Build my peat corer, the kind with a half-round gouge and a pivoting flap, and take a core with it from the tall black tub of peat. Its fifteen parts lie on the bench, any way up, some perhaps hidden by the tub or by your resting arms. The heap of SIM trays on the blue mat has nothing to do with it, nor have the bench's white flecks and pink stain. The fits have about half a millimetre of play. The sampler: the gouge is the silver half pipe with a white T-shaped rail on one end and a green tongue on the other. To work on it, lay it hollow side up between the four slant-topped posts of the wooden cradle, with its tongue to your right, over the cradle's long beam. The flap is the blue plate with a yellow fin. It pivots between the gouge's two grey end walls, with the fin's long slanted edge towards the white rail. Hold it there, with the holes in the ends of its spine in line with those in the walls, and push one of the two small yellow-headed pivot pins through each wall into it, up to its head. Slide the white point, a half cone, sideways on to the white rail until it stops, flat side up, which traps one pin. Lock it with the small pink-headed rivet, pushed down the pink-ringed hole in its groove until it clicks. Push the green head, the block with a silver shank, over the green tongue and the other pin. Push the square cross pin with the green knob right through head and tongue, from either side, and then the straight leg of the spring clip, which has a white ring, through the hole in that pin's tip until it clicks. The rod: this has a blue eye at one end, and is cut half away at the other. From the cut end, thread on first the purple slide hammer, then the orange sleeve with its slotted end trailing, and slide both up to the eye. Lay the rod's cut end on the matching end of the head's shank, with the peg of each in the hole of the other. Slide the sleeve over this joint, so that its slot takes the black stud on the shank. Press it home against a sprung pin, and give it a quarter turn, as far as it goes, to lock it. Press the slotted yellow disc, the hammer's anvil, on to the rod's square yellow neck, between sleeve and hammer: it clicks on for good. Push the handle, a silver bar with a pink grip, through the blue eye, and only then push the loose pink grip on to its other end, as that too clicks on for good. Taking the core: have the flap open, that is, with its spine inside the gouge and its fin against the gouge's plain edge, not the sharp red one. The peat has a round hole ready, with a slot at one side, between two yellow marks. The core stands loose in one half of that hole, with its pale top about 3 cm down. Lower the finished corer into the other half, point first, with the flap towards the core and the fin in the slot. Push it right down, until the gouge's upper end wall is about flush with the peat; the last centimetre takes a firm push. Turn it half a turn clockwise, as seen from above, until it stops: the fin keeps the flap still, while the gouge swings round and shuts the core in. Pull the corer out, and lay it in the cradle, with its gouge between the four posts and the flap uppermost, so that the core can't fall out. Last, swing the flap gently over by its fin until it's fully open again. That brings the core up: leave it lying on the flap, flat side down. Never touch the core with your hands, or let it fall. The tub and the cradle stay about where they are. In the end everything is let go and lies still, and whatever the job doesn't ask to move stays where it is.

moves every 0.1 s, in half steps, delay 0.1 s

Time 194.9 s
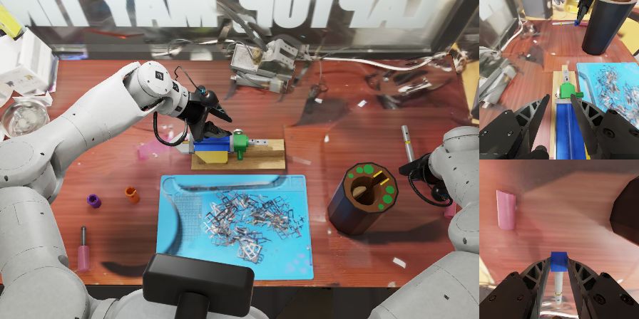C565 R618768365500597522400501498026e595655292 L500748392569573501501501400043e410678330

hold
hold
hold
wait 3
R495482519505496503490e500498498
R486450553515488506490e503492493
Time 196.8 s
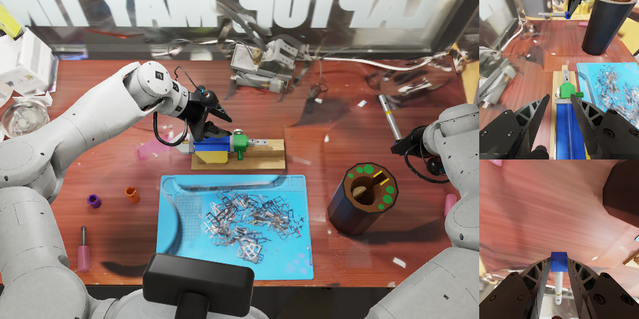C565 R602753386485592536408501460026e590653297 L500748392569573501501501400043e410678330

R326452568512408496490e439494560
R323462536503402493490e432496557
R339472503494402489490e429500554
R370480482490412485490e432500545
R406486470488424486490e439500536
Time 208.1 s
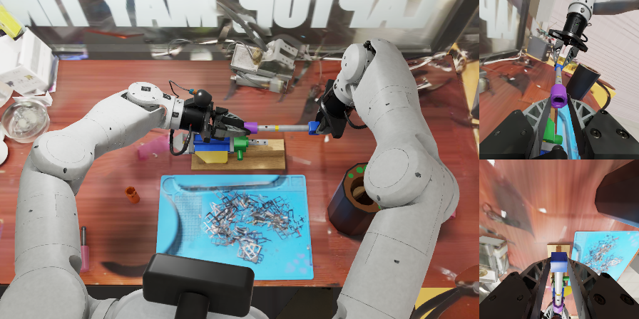C565 R552743388473596499500499400026e567652315 L512741387597524490500460408028e423680334

L510500498
L510500498
L510500498
L510500498
L510500498
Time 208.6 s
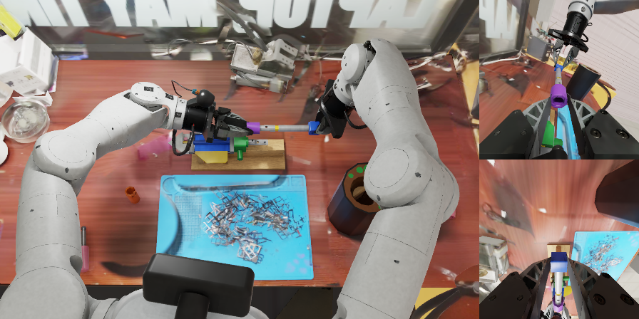C565 R552743388473596499500499400026e567652315 L514741387597524490500460408028e424680334

L510500498
L510500498
L510502498
L510502498
L510502498
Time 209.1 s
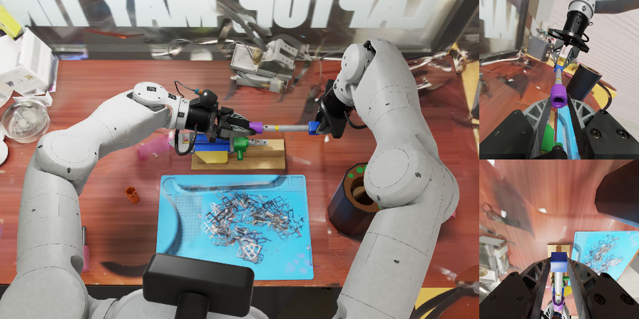C565 R552743388473596499500499400026e567652315 L516741387597524490500460408028e425680334

L510500498
L510500498
L508500499
L510500498
L510500498
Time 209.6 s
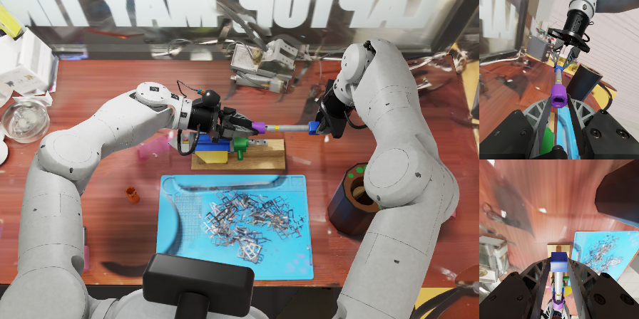C565 R552743388473596499500499400026e567652315 L517741387597524490500460408028e426681335

L510500498
L510500498
L512502498
L510502498
L508500499
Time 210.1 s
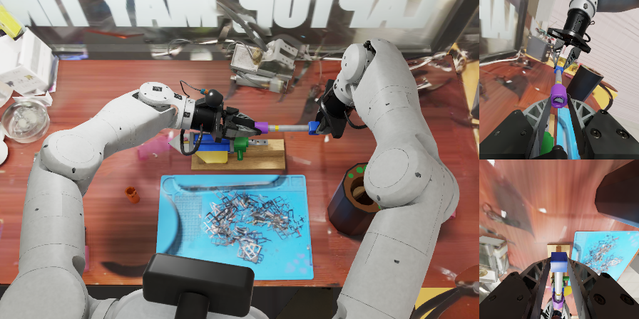C565 R552743388473596499500499400026e567652315 L519741387597524490500460408028e427681335

L508500499
L510500498
L512500498
L512500498
L508500499
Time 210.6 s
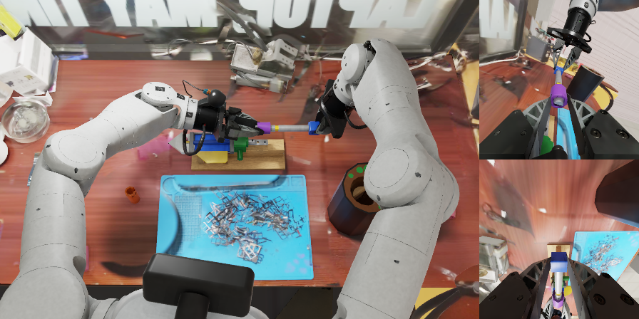C565 R552743388473596499500499400026e567652315 L521741387596524490501460408028e428681335

L506500499
L504500499
hold
hold
L502500500500500500514
L502500500500500500514
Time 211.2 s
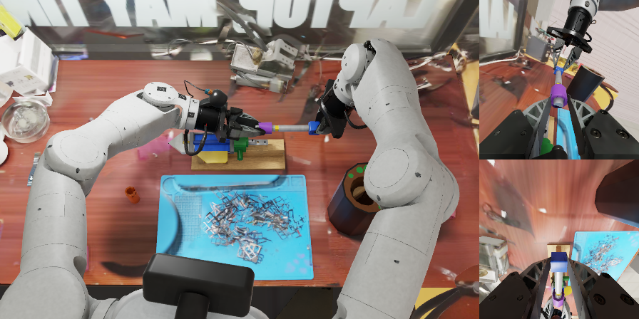C565 R552743388473596499500499400026e567652315 L521741387597524490500460408029e428681335

L502500500500500500511
hold
hold
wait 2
L482490501
L466478501
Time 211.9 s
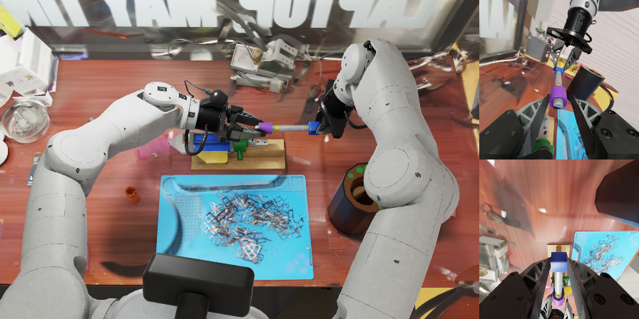C565 R552743388473596499500499400026e567652315 L521740387597524490500460408040e427680335

L453470507502500502512
L453468507502500500512
L471480507500500500506
L488496504
hold
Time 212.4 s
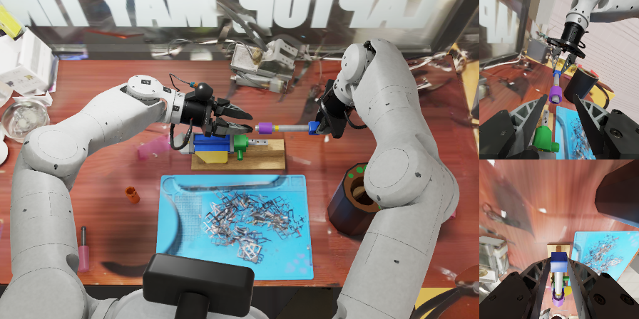C565 R552743388473596499500499400026e567652315 L513735388597524490500460408052e421676335

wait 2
L502492498501502504500e494486501
L505470493502504516500e483452505
L502446488507506529500e470412505
L491432483513508534500e463394498
L483438480515506532500e464402489
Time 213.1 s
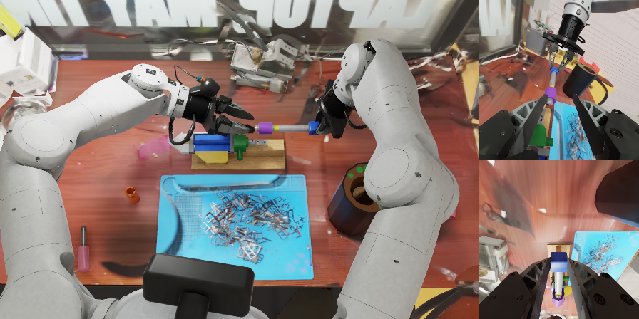C565 R552743388473596499500499400026e567652315 L513729384590542487504463407052e417665335

L484456486511504521500e474432488
L491476493505502509500e489470494
L496494501
hold
hold
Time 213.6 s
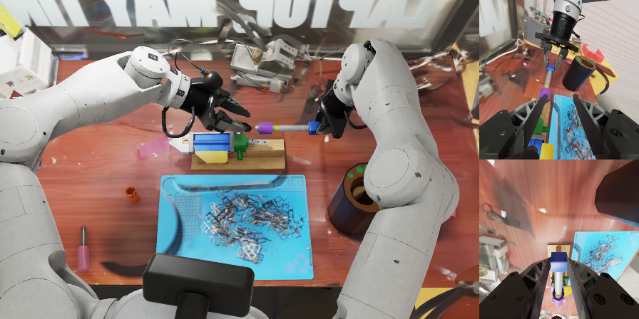C565 R552743388473596499500499400026e567652315 L512724382585552487505468405052e414653334

hold
L502520486499502508500e504496501
L503580443497510533500e526486508
L486650385496522565500e553472516
L434692350502532593500e575458517
L354690357515542611500e591448512
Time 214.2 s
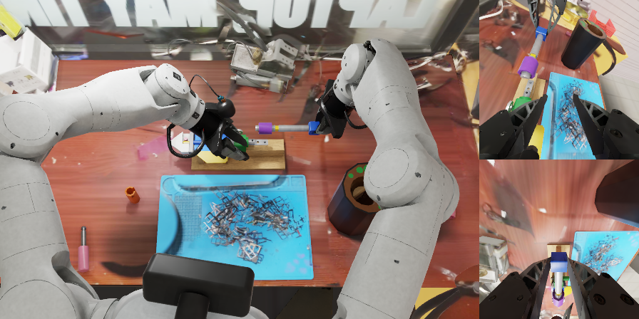C565 R552743388473596499500499400026e567652315 L507746368561577480508469405052e421650335

L279648393529548619500e596442505
L243578447538552614500e594440495
L252510494539554597500e585446489
L301468523532546576500e567456486
L380464523519528546500e543474489
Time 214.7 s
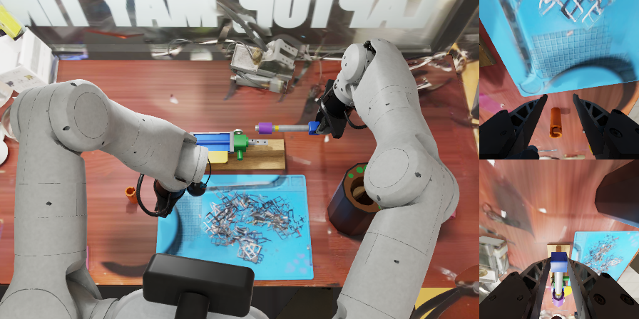C565 R552743388473596499500499400026e567652315 L446769353459591508480499402052e442638336

L457482511509512517500e517488495
L492494503
hold
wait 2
L488516504e493514505
L461546512e476542516
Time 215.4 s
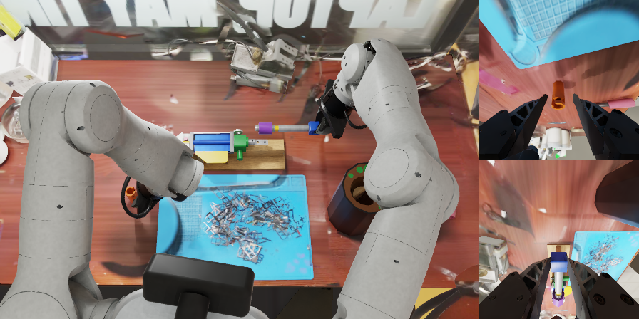C565 R552743388473596499500499400026e567652315 L440768355453587514474502403052e445636335

L449556508e470550517
L467534497e481530509
L491512495
hold
hold
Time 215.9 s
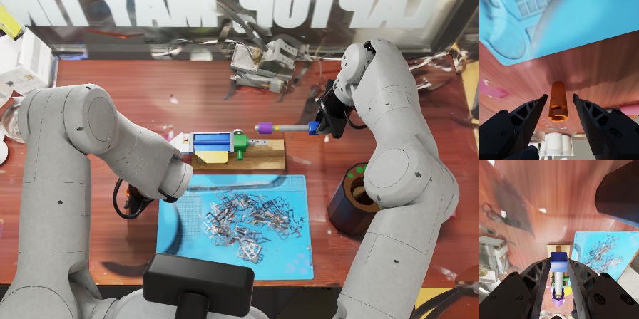C565 R552743388473596499500499400026e567652315 L434775356453587514475501403052e442642337

hold
L498502500498500500460
L498500500498500500460
L498500500500500500462
L500500498500500500475
L500500498500500500475
